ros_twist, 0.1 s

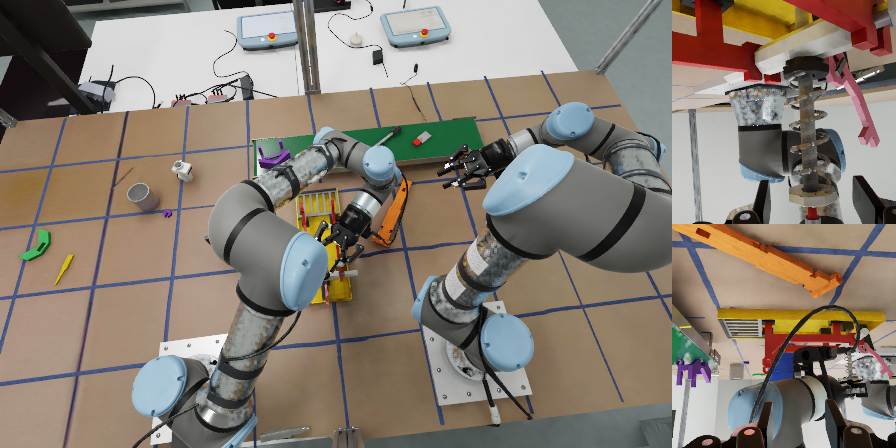R 434 -348 216, -12 90 -43, -99 -13 1, 38. L 251 8 159, -72 67 -21, -69 -73 4, 58. Camera -36 -11 1019, 42 -3 -91, -11 -99 -2

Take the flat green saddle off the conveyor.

right_twist: {linear: {x: 0.000, y: 0.000, z: 0.000}, angular: {x: 0.00, y: 0.00, z: 0.00}}
right_gripper: {position: 0.038}
left_twist: {linear: {x: 0.021, y: -0.020, z: 0.008}, angular: {x: 0.00, y: 0.00, z: 0.00}}
left_gripper: {position: 0.058}
